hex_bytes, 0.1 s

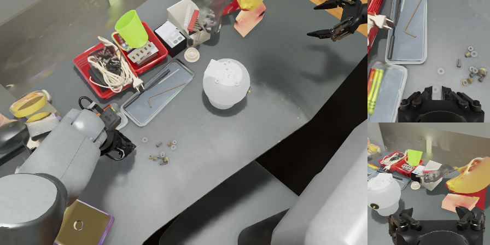R 352 753 598, -76 58 28, 33 -3 94, 89. L -153 944 306, 24 94 24, 73 -1 -68, 22. Camera 973, 0 93 37, 100 0 0

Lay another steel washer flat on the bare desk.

80080080080080080000087382B8547A88078EBC26
